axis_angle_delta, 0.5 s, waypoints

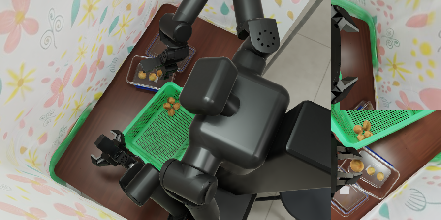R 301 -171 120, 24 11 -96, 76 -64 11, 35. L 352 222 201, 79 -13 -61, -16 -99 0, 107. Camera 43 299 1382, 12 -25 -96, -89 -46 0

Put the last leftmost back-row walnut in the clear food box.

right position: 0.9 -1.5 -1.5; rotation: 0.58 0.77 -0.28 1.3; gripper: 0.0
